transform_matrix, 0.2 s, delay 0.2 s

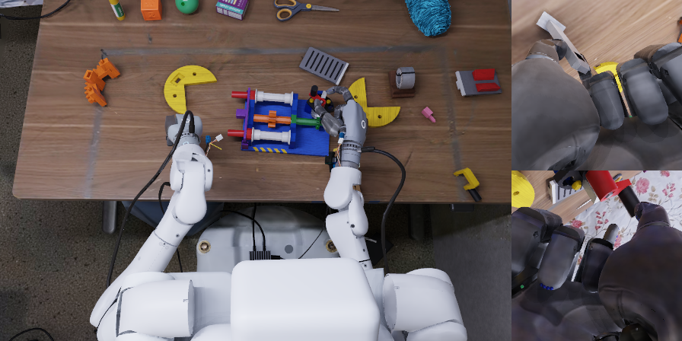R 527 -136 148, 68 54 -49, -62 79 1, 29, tips -57 -149 229, -55 -185 229, -25 -142 130, -7 -151 124, 12 -154 121. L 431 217 80, -7 25 -97, 93 36 2, 13, tips -49 154 223, -51 176 225, -20 146 129, -1 148 123, 18 153 118. Camera -14 54 1279, 29 -1 -96, -2 -100 0
right matrix: -0.392 -0.615 0.684 0.527 -0.300 0.788 0.537 -0.136 -0.870 0.005 -0.494 0.148; gripper: 0.029; thumb: -0.057 -0.149 0.229; index: -0.055 -0.185 0.229; middle: -0.025 -0.142 0.130; ring: -0.007 -0.151 0.124; little: 0.012 -0.154 0.121
left matrix: -0.353 0.933 -0.072 0.431 0.900 0.360 0.247 0.217 0.257 0.022 -0.966 0.080; gripper: 0.013; thumb: -0.049 0.154 0.223; index: -0.051 0.176 0.225; middle: -0.020 0.146 0.129; ring: -0.001 0.148 0.123; little: 0.018 0.153 0.118

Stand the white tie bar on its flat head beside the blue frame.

right matrix: -0.390 -0.616 0.684 0.527 -0.300 0.788 0.538 -0.136 -0.870 0.005 -0.492 0.148; gripper: 0.031; index: -0.055 -0.184 0.229
left matrix: -0.353 0.933 -0.074 0.429 0.899 0.360 0.248 0.218 0.258 0.021 -0.966 0.077; gripper: 0.017; thumb: -0.051 0.152 0.225
